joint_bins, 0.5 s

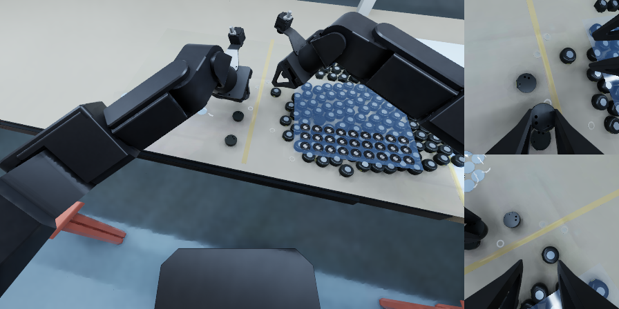R joints -54 33 59 -88 -61 4 64, 640 -100 69, 36 42 -83, 75 -66 -1, 40. L joints 45 -18 -56 97 54 33 -67, 603 -3 54, 40 -45 -80, -46 -85 24, 24. Torso joints 120. Base. Camera 217 24 422, 50 0 -87, 0 -100 0

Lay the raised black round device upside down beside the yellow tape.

113 112 142 154 128 124 158 105 137 129 99 128 96 139 121 35 128 128 128 128
